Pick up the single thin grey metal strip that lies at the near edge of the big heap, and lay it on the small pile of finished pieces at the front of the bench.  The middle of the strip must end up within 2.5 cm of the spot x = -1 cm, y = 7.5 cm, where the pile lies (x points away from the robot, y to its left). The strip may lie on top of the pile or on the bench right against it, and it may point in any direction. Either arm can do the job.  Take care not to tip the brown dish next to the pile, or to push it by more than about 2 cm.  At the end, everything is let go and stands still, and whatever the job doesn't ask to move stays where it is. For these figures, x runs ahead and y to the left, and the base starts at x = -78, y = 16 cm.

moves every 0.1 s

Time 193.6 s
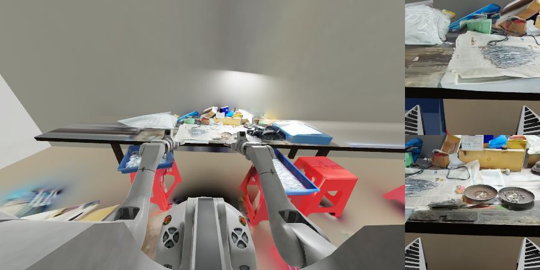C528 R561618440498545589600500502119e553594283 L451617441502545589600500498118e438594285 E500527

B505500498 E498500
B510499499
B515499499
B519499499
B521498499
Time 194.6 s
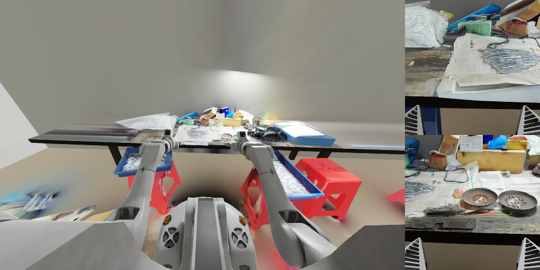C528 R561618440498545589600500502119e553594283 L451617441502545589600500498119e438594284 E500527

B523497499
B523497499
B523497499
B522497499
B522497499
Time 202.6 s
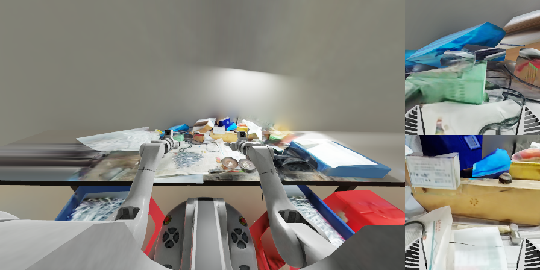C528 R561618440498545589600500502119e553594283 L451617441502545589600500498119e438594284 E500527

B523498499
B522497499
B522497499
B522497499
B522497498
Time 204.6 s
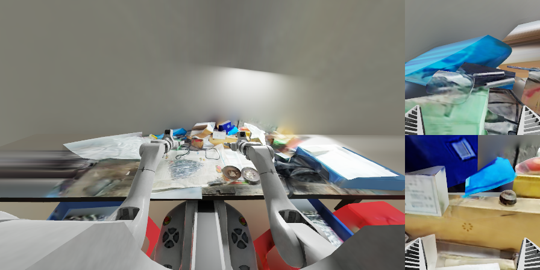C528 R561618440498545589600500502119e553594283 L450616441501545589600500499119e438594284 E500527

L502502501 B520497498
L502502500 B516497499
L502505499 B511498499
L501504499 B507498499
L501502500
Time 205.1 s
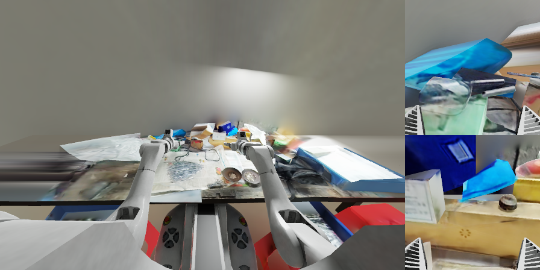C528 R561618440498545589600500502119e553594283 L450616442501545589600500498119e438593284 E500527

L501502500
L501502499
L501502499
L501502499
L505499488497506501460
L508496477495512503460
L508496469493515505460
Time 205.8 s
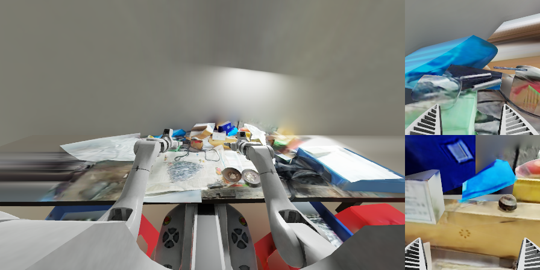C528 R561618440498545589600500502119e553594283 L454615436511549586599502487069e432592284 E500527

L507495466492516505476
L508496466492516506486
L508495468492516507500
L509496469492516507500
L508496470492516507500
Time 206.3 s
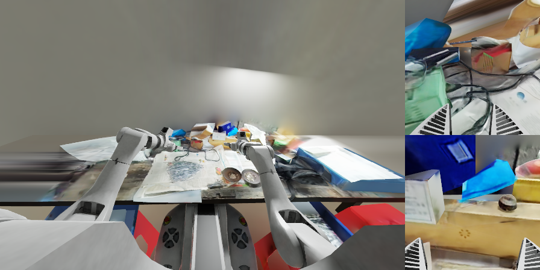C528 R561618440498545589600500502119e553594283 L461614418530563571590506457050e413582285 E500527

L510499471492515508500
L509499473493515509500
L511500474493515508500
L510501475492514509500
L510502477492513510500e476444521
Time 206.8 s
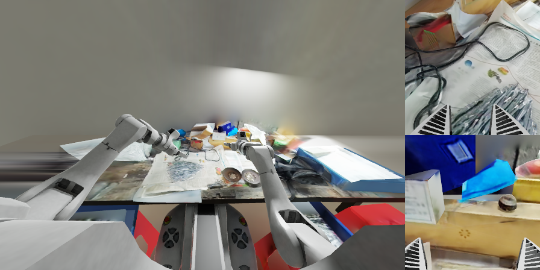C528 R561618440498545589600500502119e553594283 L472618400539578549572507431050e400563292 E500527

L500499484494512511500
L505499485494512511500
L512499485494513510500
L511497488494513511500
L512499489494512511500
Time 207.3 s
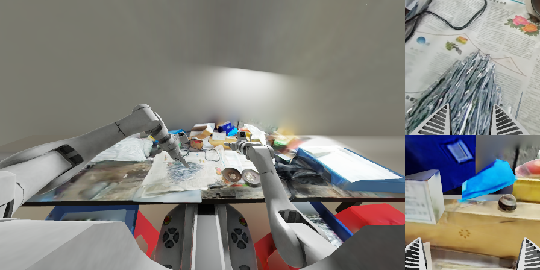C528 R561618440498545589600500502119e553594283 L477625387531591526551507414050e401541305 E500527

L513498492495512511500
L516500490494512511500
L515501493495511512500
L514501495496510511500
L511497499498507507500
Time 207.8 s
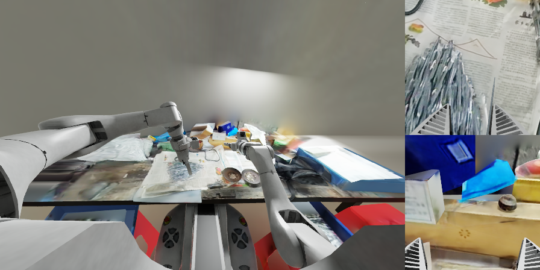C528 R561618440498545589600500502119e553594283 L483630379515598509533504406050e415526319 E500527

L510498500498507506500
L508503497497507506500
L509501500498506506500
L508501500499505505500e522483509
L507500500500504503500e517484506
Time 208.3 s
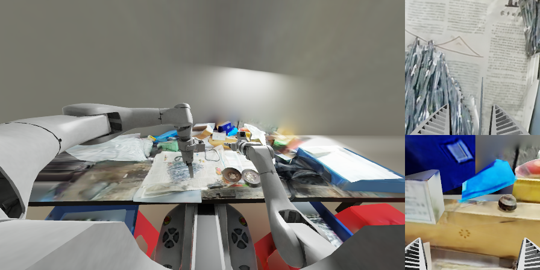C528 R561618440498545589600500502119e553594283 L485632376505600503524501403050e426520325 E500527

L506498502500504503500
L505501500499504504500
L506502499498504504500
L505502500499504504500
L504499502500503502500
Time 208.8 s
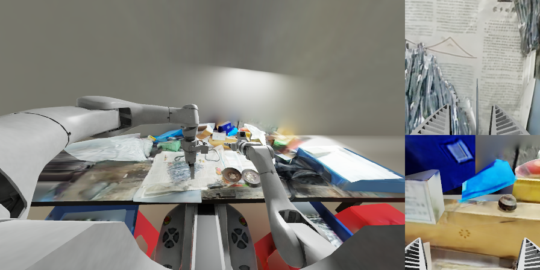C528 R561618440498545589600500502119e553594283 L486633375498600499519500402050e434516327 E500527

L503499502
L501499503
L501500502
L501500502
L501500502
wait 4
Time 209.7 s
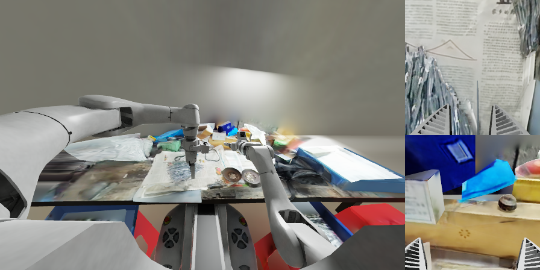C528 R561618440498545589600500502119e553594283 L487633375498600500518500402050e435515327 E500527

L499502499500500500471
L498504497500499500471
L498505495500499500490
L497506494500498500500
L497506494
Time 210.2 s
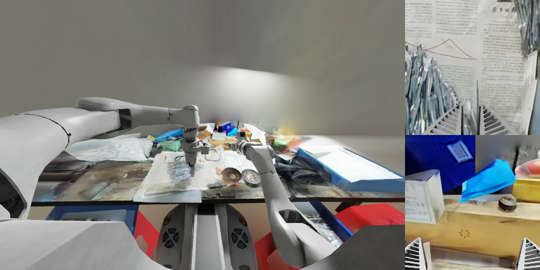C528 R561618440498545589600500502119e553594283 L486634375498600501518502402019e433517327 E500527

L497507492e498498499
L497508493499498500500e499496500
L498505499
L499505498500498499500
L500506497
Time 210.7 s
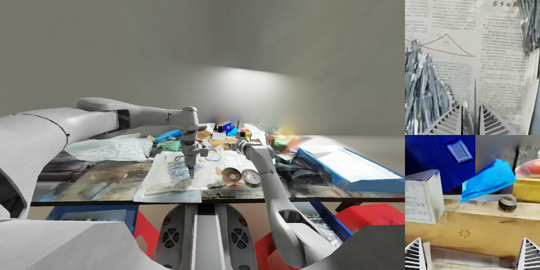C528 R561618440498545589600500502119e553594283 L486637374499600502520502402019e433517327 E500527

L499506495e502496501
L499505496e504493501
L501500503
L501502501
L501503498
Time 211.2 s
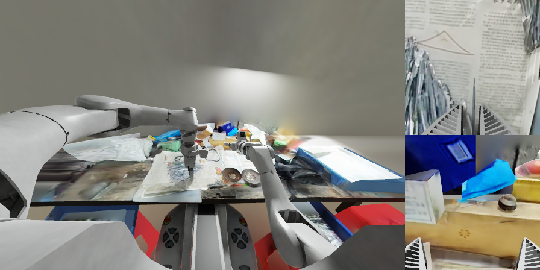C528 R561618440498545589600500502119e553594283 L485639373499600501521502402020e433515327 E500527

L501504497
L501505497e506493501
L500500500500500500500
L500500500
hold
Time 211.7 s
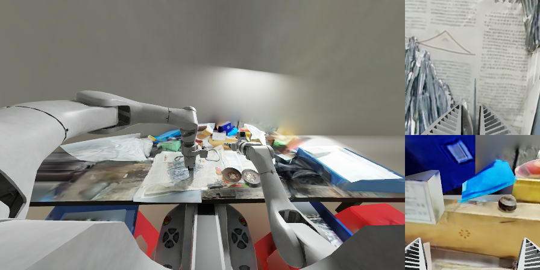C528 R561617440498545589600500502119e553594283 L485639374499600502521502402020e435513327 E500527

L500501499
L500501499
L500502498499499500495
L500503498499499500495
L500503499500499500495
L500504498500500500495
L500504498499500500495e504493501
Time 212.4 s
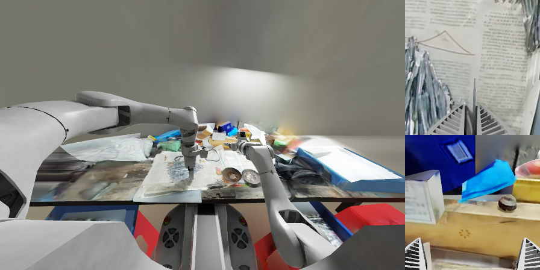C528 R561617440498545589600500502119e553594283 L485639373499600501522502402010e435513327 E500527

L499503499500500500495e505493501
L499502501500500500495
L499502502500500500495
L499502503
L499502503
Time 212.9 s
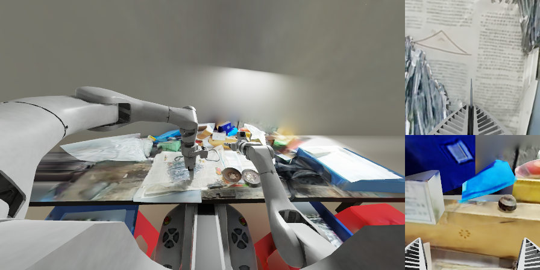C528 R561617440498545589600500502119e553594283 L486639372499600500522501402003e436511327 E500527

L499502503
L499502503501500500508
L504493502
L510485501
L522482495
L530484492499501501500e526486502
L524490493e525485501
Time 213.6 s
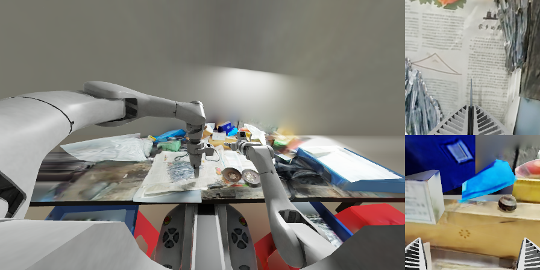C528 R561618440498545589600500502119e553594283 L494633370499600500521501402003e442508327 E500527

L527491498501502500500
L533493495
L527496492
L526501490e529493499
L531502490499501501500e536492497
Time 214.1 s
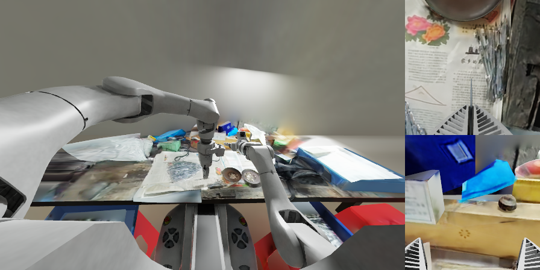C528 R561618440498545589600500502119e553594283 L508632368498600501520501402003e454505327 E500527

L531496498
L526501494
L521505494
L517507492e524496495
L514505492e523492494
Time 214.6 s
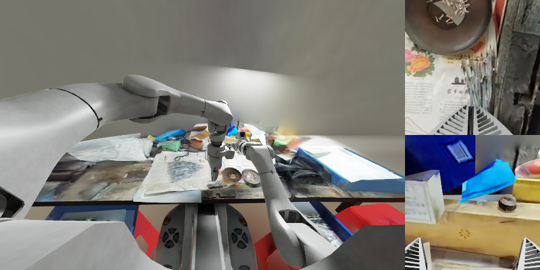C528 R561618440498545589600500502119e553594283 L518633365498600501519501402003e466505325 E500527

L515499501501502499500
L511500500
L507503498
L505505499e513496496
L504507499e514496495
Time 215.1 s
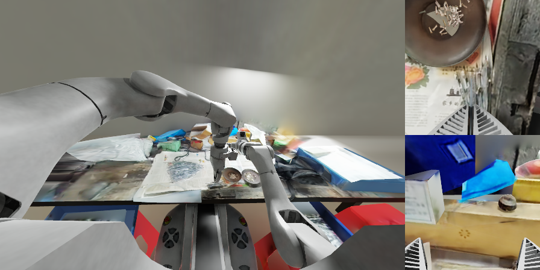C528 R561618440498545589600500502119e553594283 L522635365498600501518501402003e472503323 E500527

L508502502
L506504499
L504504498
L502503497
L501502497e505498498
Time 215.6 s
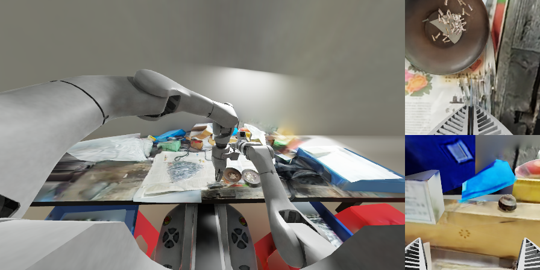C528 R561618440498545589600500502119e553594283 L523636365498600502517502402003e474503322 E500527

L501502497e505498498
L503498500
L502499499
hold
hold
hold
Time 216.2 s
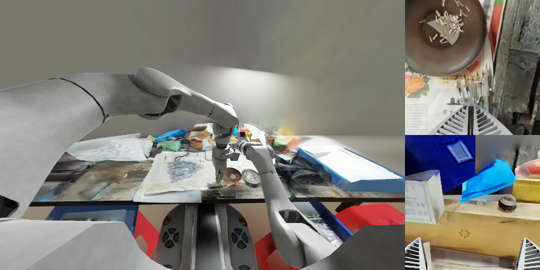C528 R561618440498545589600500502119e553594283 L524636365499600502517502401003e475502322 E500527

L499500499500499500538
L500499499500499500538
L499491500500500501521
L500482500
L501468499
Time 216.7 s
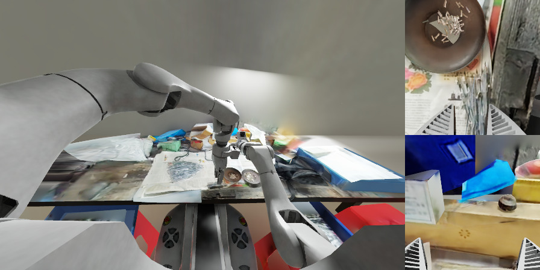C528 R561618440498545589600500502119e553594283 L524631364498600501518502402039e475499321 E500527

L501457496
L500457493e497465488
L499461491e498466486
L500476498
L501491502
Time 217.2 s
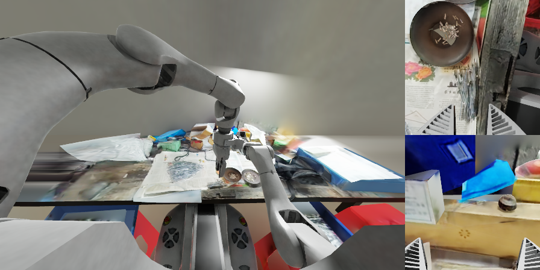C528 R561618440498545589600500502119e553594283 L524615361498600501518502402039e474487316 E500527

hold
hold
hold
hold
hold
hold
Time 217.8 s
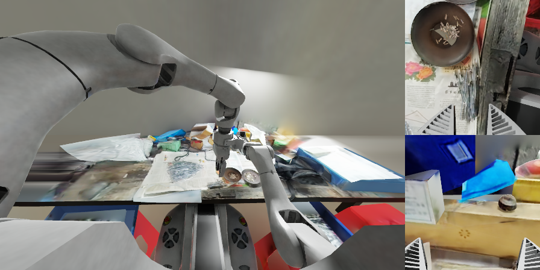C528 R561618440498545589600500502119e553594283 L524615361498600502518502402039e474487316 E500527

hold
hold
hold
hold
hold
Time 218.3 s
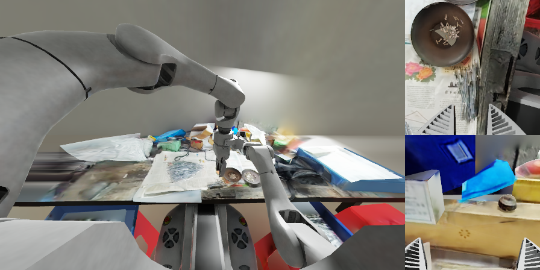C528 R561618440498545589600500502119e553594283 L524615361498600502518502402039e474487316 E500527

hold
hold
hold
hold
hold
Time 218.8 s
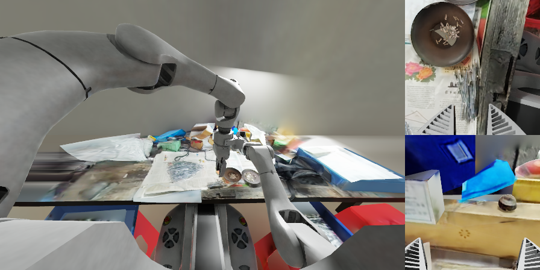C528 R561618440498545589600500502119e553594283 L524615361498600502518502402039e474487316 E500527

done
